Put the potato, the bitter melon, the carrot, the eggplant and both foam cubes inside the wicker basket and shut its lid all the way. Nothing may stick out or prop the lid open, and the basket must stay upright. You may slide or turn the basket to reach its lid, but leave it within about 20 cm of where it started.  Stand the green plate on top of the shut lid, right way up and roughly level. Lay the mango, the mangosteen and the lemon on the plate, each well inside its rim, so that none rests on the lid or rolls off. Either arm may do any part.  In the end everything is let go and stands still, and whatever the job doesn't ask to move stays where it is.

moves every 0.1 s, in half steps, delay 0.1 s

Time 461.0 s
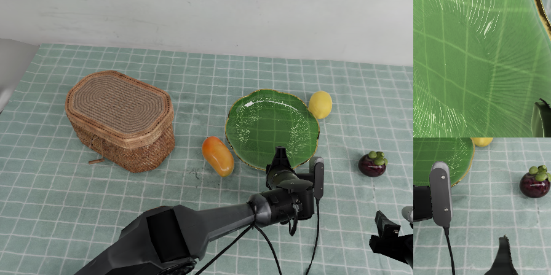C556 R582641298506558581600500493056 L539683344501574567500567426006

L505492506500502498495
L505492506500502498495
L504492504
L502496504
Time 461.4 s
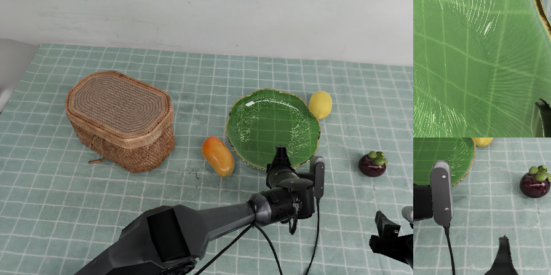C556 R582641298506558581600500493056 L539682345501575567499567425006

hold
hold
hold
L504498500
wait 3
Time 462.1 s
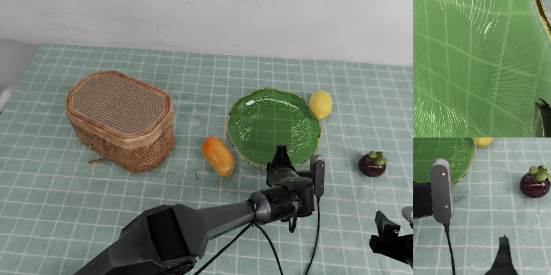C556 R582641298506558581600500493056 L540682345502575567499567425006

hold
L502484498
L502468500502500500495
L490444497496500500495
L477428494488502501495
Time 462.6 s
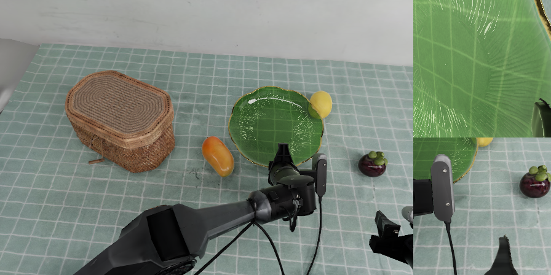C556 R582641298506558581600500493056 L541680345503575567499567425006

L451410491480506502495
L433400493476508501495
L413400497482508502495
L405408496487508505495
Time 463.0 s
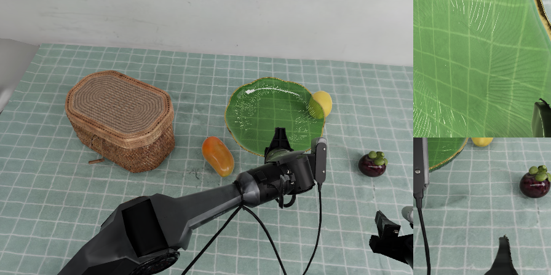C556 R582641298506558581600500493056 L533662344508581558496558419006

L407422494493506507495
L413430491495506507495
L421442490497504506495
L425450492498504504495
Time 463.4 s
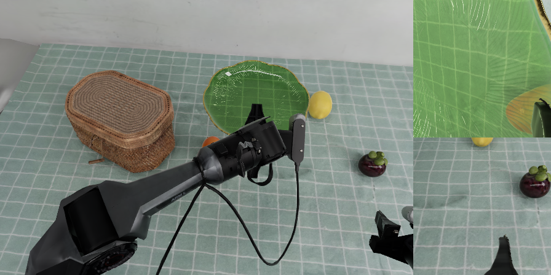C556 R582641298506558581600500493056 L519647345508582556493557418006

L425456492
L425462494
L425466494
L423468494
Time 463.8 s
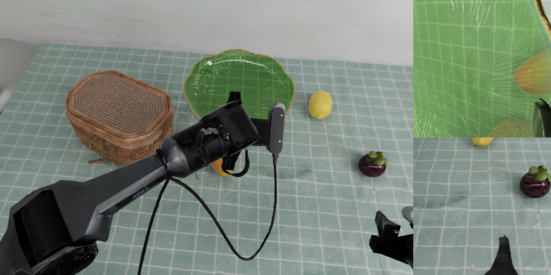C556 R582641298506558581600500493056 L508639344508582556491557418006

L419474495
L421478494498498502495
L421484494
L421488494
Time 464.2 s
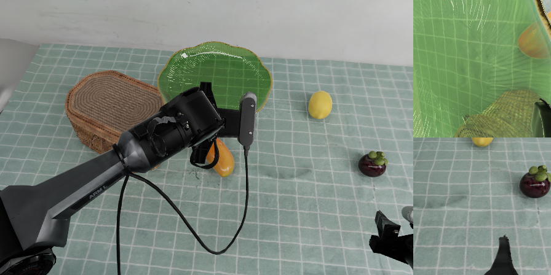C556 R582641298506558581600500493056 L496634344507583556492556418006

L419492495498498500495
L419494497
L419498497500498500495
L421502494500498500495
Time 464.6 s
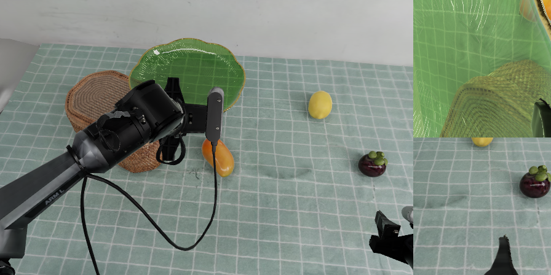C556 R582641298506558581600500493056 L479631343505583556494556417006

L421506494
L423510494498498498495
L423514494498496498495
L423516494
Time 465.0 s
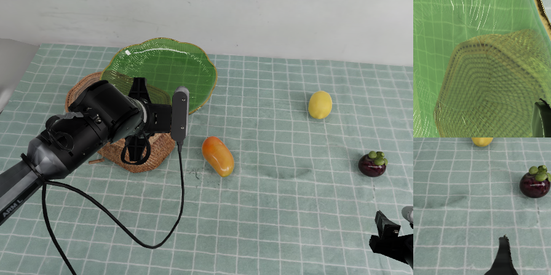C556 R582641298506558581600500493056 L465631342504583555496555417006

L423522494498496500495
L429526496
L453522497
L468526497
